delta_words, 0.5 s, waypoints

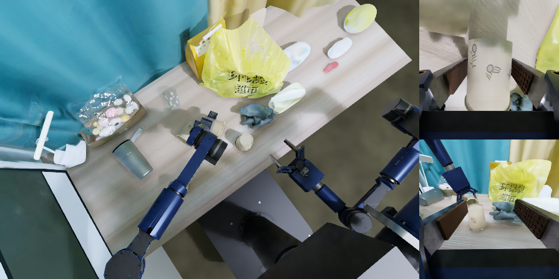R 248 843 122, -67 10 73, 74 0 68, 74. L 5 948 230, 15 94 32, 34 -35 87, 62. Camera 976, 0 98 18, 100 0 0

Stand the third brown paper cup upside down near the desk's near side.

R right 0 tipaway 0 open 1 L right 16 up 48 near 8 tipaway 10 cw 8 tipleft 16 close 3
